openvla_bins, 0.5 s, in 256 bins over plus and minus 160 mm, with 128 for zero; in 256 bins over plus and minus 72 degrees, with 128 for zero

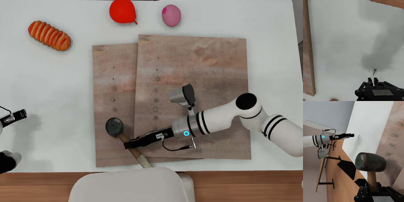R -57 118 783, -87 31 37, 35 -13 93, 24. L -384 36 832, 5 -20 98, -95 30 11, 10. Camera 881, 3 -22 -98

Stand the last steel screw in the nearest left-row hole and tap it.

126 127 133 128 128 128 0 122 129 139 128 114 145 40
